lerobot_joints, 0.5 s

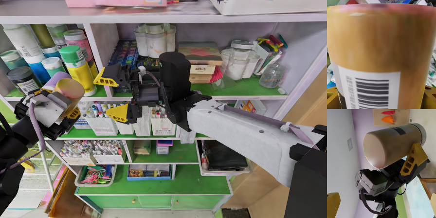R joints 31 112 90 21 -64 88, 363 156 381, -9 100 0, 1 0 -100, 94. L joints 20 66 40 22 31 44, 382 288 349, 98 -19 -6, -18 -72 -67, 62. Camera 72 8 617, 73 0 -69, 0 -100 -1
{"right_j1.pos": 31.5, "right_j2.pos": 112.3, "right_j3.pos": 89.7, "right_j4.pos": 21.3, "right_j5.pos": -63.9, "right_j6.pos": 88.5, "right_grip.pos": 100, "left_j1.pos": 20.0, "left_j2.pos": 65.9, "left_j3.pos": 40.0, "left_j4.pos": 21.9, "left_j5.pos": 31.4, "left_j6.pos": 44.3, "left_grip.pos": 66}

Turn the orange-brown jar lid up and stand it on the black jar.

{"right_j1.pos": 31.5, "right_j2.pos": 114.3, "right_j3.pos": 89.4, "right_j4.pos": 22.8, "right_j5.pos": -63.6, "right_j6.pos": 89.3, "right_grip.pos": 100, "left_j1.pos": 19.5, "left_j2.pos": 62.9, "left_j3.pos": 38.1, "left_j4.pos": 23.4, "left_j5.pos": 32.6, "left_j6.pos": 90.0, "left_grip.pos": 53}
